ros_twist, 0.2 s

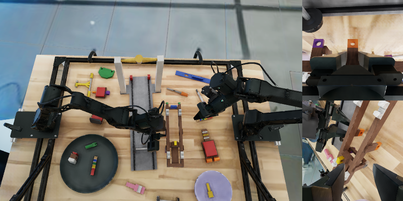R -4 -206 186, -28 64 -72, 35 -63 -70, 33. L -35 -73 64, -1 -72 -69, 100 0 -2, 22. Camera -307 -1 1037, 40 -1 -92, 1 -100 2

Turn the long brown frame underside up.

right_twist: {linear: {x: 0.000, y: 0.000, z: 0.000}, angular: {x: 0.00, y: 0.00, z: 0.00}}
right_gripper: {position: 0.034}
left_twist: {linear: {x: -0.005, y: -0.008, z: -0.006}, angular: {x: 0.06, y: -0.04, z: 0.00}}
left_gripper: {position: 0.000}
